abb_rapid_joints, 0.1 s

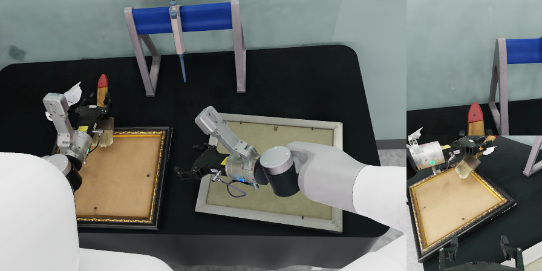R joints 75 56 -115 -107 76 -4 8, 385 -33 118, 32 82 -47, 86 -46 -21, 68. L joints -13 42 42 -95 -44 -5 33, 554 231 134, 99 -4 -16, -4 -100 0, 36. Camera 11 -208 875, 50 17 -85, 9 -99 -14
T_ROB_R: MoveAbsJ [74.9,56.4,-115.0,-106.6,76.1,-3.9,8.2], vmax, fine, tool0;
T_ROB_R: g_MoveTo 68.3;
T_ROB_L: MoveAbsJ [-12.9,42.1,41.7,-95.0,-44.2,-5.3,32.5], vmax, fine, tool0;
T_ROB_L: g_MoveTo 35.7;

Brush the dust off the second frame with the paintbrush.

T_ROB_R: g_MoveTo 69.0;
T_ROB_L: MoveAbsJ [-8.7,46.0,40.9,-99.6,-44.9,-6.8,33.4], vmax, fine, tool0;
T_ROB_L: g_MoveTo 0.0;
